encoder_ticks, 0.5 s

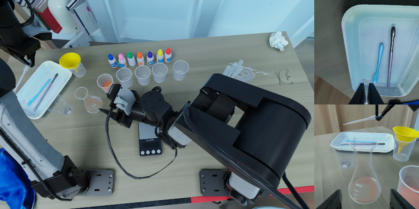R joints 52 115 31 75 -20 -3, 230 154 79, 31 94 -16, 95 -31 0, 50. L joints 21 132 121 -88 -15 43, 367 420 94, -23 19 -95, -41 -91 -8, 6. Camera 55 -6 553, 34 1 -94, 0 -100 -1
2637,3356,2397,2896,1820,2013,50,2290,3546,3422,1047,1873,2538,6

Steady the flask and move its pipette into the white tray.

2637,3356,2398,2896,1820,2013,50,2269,3633,3391,1100,1818,2504,0
